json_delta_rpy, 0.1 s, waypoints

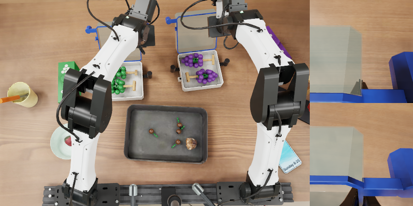R 560 -187 98, 51 5 -86, 11 -99 0, 3. L 516 85 98, 43 1 -90, 4 -100 0, 3. Camera 28 34 902, 30 0 -95, -2 -100 -1

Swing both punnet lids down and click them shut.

{"right": {"position": {"x": -36.0, "y": -5.3, "z": 23.5}, "rotation": {"roll": 2.4, "pitch": -19.3, "yaw": -0.5}, "grip": 0.00}, "left": {"position": {"x": -30.1, "y": 2.5, "z": 27.0}, "rotation": {"roll": 2.6, "pitch": -18.7, "yaw": -0.2}, "grip": 0.00}}
